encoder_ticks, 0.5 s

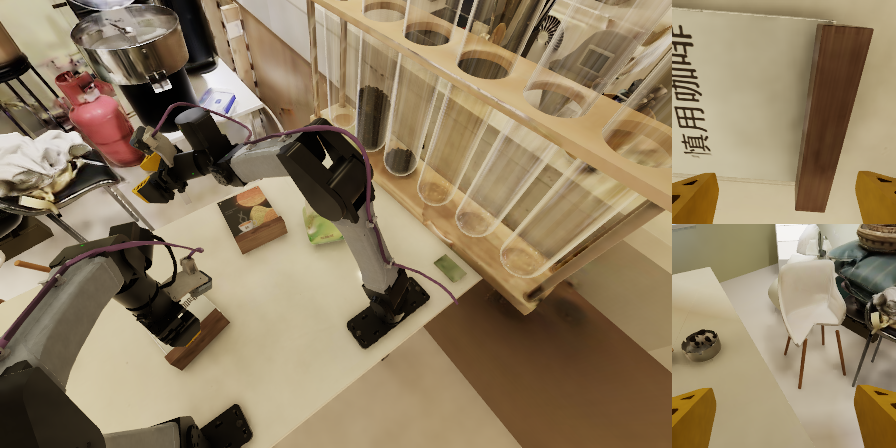R joints 21 116 82 19 -41 -7, 486 77 214, 44 88 -19, 89 -45 -5, 69. L joints -18 85 59 -68 2 52, 211 155 83, -9 -1 -100, -94 -34 9, 66. Camera -123 4 705, 46 -33 -83, -58 -81 0
2290,3369,2984,2261,1579,1969,69,1838,3018,2716,1270,2070,2636,66

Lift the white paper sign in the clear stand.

2290,3369,2984,2261,1579,1969,70,1809,2995,2711,1235,2090,2657,66
